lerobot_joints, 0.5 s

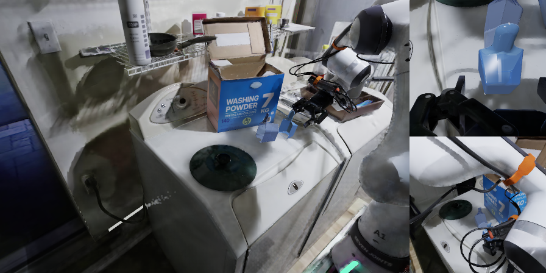R joints -34 33 -21 -101 47 85 30, 438 -279 61, 17 81 -56, 98 -22 -2, 88. Camera 13 527 558, 66 -49 -57, -60 -80 1
{"j1.pos": -33.7, "j2.pos": 33.2, "j3.pos": -21.1, "j4.pos": -101.4, "j5.pos": 47.4, "j6.pos": 84.6, "j7.pos": 30.5, "grip.pos": 100}

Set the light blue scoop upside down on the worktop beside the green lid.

{"j1.pos": -30.9, "j2.pos": 32.5, "j3.pos": -20.1, "j4.pos": -106.5, "j5.pos": 49.3, "j6.pos": 89.9, "j7.pos": 28.4, "grip.pos": 100}
